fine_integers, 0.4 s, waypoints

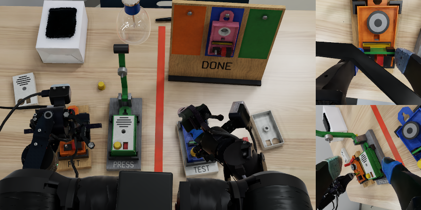R 266 -67 152, 65 47 -59, -39 -47 -80, 54. L 261 208 75, 27 4 -96, 12 -99 -1, 43. Camera -99 -8 1012, 42 1 -91, 2 -100 0
26555,-6652,15187,-20984,8784,-6027,5388,26087,20813,7547,-30816,-1768,-4257,4304

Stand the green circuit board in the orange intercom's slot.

26555,-6650,15198,-20988,8763,-6027,5440,25958,20745,7007,-30823,-1619,-4397,0
